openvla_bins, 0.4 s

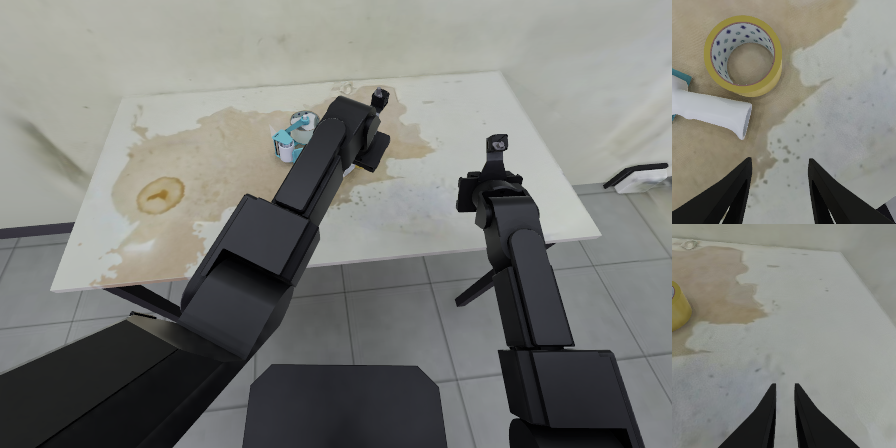R 280 -93 606, 10 -47 88, 99 -3 -13, 13. L 58 -137 633, 20 15 97, 87 43 -25, 43. Base. Camera 604, 0 -50 -87

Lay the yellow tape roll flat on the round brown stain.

128 128 128 128 128 128 35 128 128 128 128 128 128 109 142 122 127
